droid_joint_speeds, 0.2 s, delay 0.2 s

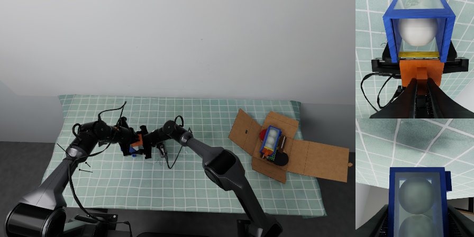R joints 43 137 -106 66 47 72, 319 198 80, -10 82 -57, -95 -25 -18, 52. L joints -7 84 -59 -25 52 -100, 310 169 184, 24 -37 -90, 96 23 17, 9. Camera -7 -4 911, 50 1 -87, 3 -100 0

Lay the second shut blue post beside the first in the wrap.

[0.01, 0.00, -0.01, -0.01, 0.00, 0.03, 0.90, -0.01, 0.00, 0.00, 0.00, -0.01, -0.01, 1.00]
